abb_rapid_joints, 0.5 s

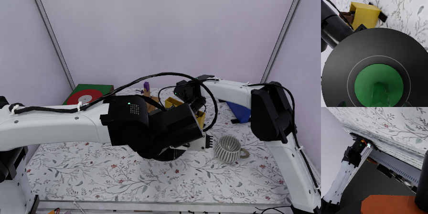R joints 38 133 117 -71 -66 52, 267 6 160, -57 73 -38, -46 -67 -59, 20. L joints -82 107 105 -62 -42 27, 178 -12 250, 70 -21 -69, -69 5 -72, 54. Camera -166 -6 654, 76 3 -65, 3 -100 -2
T_ROB_R: MoveAbsJ [38.4,133.2,116.8,-70.8,-66.1,51.6], vmax, fine, tool0;
T_ROB_R: g_MoveTo 19.6;
T_ROB_L: MoveAbsJ [-81.9,107.4,105.2,-62.4,-42.2,26.6], vmax, fine, tool0;
T_ROB_L: g_MoveTo 53.7;

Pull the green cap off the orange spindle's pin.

T_ROB_R: g_MoveTo 0.0;
T_ROB_L: MoveAbsJ [-80.1,107.0,101.1,-59.1,-41.5,29.7], vmax, fine, tool0;
T_ROB_L: g_MoveTo 54.5;
